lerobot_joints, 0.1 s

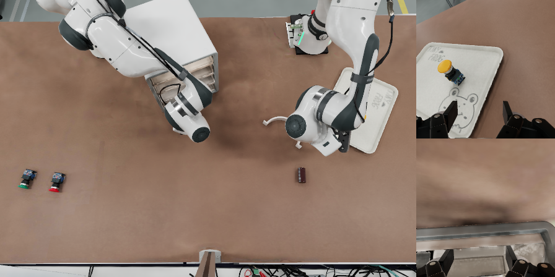R joints 30 57 17 -76 4 81 24, 304 -137 28, -75 -33 -58, 39 -92 3, 74. L joints -33 29 15 -110 33 109 -112, 531 509 113, -15 69 -70, 93 -13 -33, 65. Camera 867 25 1045, -33 -2 -94, 0 100 -3
{"right_j1.pos": 30.3, "right_j2.pos": 57.4, "right_j3.pos": 17.3, "right_j4.pos": -76.2, "right_j5.pos": 4.1, "right_j6.pos": 80.9, "right_j7.pos": 23.8, "right_grip.pos": 83, "left_j1.pos": -33.4, "left_j2.pos": 29.3, "left_j3.pos": 15.2, "left_j4.pos": -110.0, "left_j5.pos": 33.1, "left_j6.pos": 109.1, "left_j7.pos": -111.7, "left_grip.pos": 73}

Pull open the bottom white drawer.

{"right_j1.pos": 30.9, "right_j2.pos": 60.6, "right_j3.pos": 16.8, "right_j4.pos": -69.8, "right_j5.pos": 3.2, "right_j6.pos": 81.7, "right_j7.pos": 22.6, "right_grip.pos": 83, "left_j1.pos": -31.1, "left_j2.pos": 24.7, "left_j3.pos": 13.4, "left_j4.pos": -113.4, "left_j5.pos": 34.0, "left_j6.pos": 114.6, "left_j7.pos": -99.4, "left_grip.pos": 73}
